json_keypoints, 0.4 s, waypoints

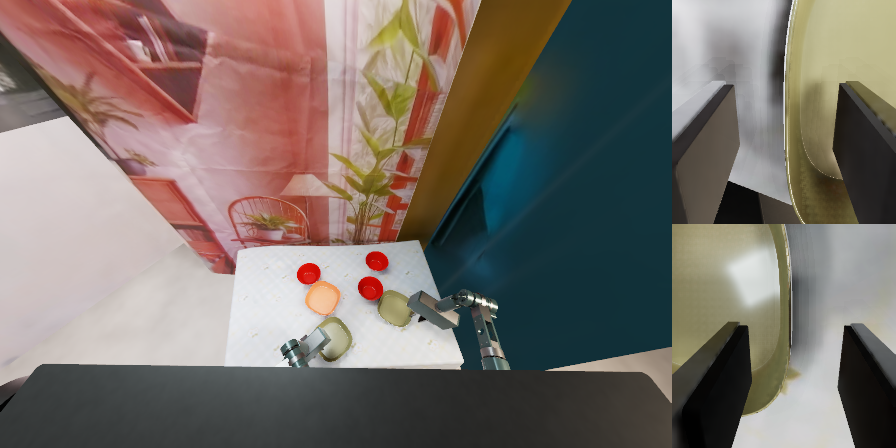R 395 -319 69, 12 20 -97, -49 -84 -23, 31. L 275 78 38, 15 -18 -97, 61 -75 23, 32. Base. Camera 109 1 949, 66 1 -75, 1 -100 0
{"right": {"points": [380.8, -342.6, 185.3, 407.7, -297.2, 74.6, 383.0, -339.9, 62.7]}, "left": {"points": [256.8, 99.5, 154.7, 290.5, 58.3, 44.1, 258.6, 97.6, 32.0]}, "base": [0.0, 0.0, 0.000]}

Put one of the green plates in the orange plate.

{"right": {"points": [380.7, -342.6, 185.5, 407.5, -297.4, 74.7, 383.1, -339.6, 62.9]}, "left": {"points": [257.3, 99.1, 149.3, 290.5, 58.8, 38.3, 259.6, 97.1, 26.7]}}
